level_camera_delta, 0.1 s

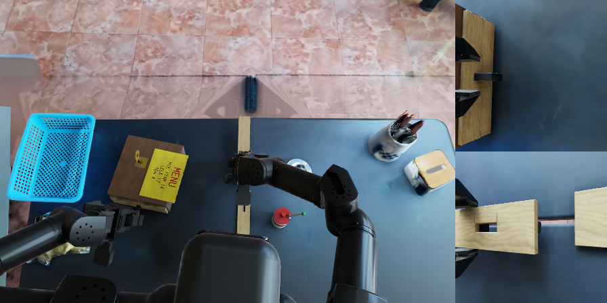R 68 1214 492, 2 88 48, -100 0 3, 43. L -313 1166 284, 12 93 36, -97 4 23, 33. Camera 1257, 1 92 40, 100 -1 0

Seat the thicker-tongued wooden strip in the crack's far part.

R501500501500500500457 L499507498500500502501
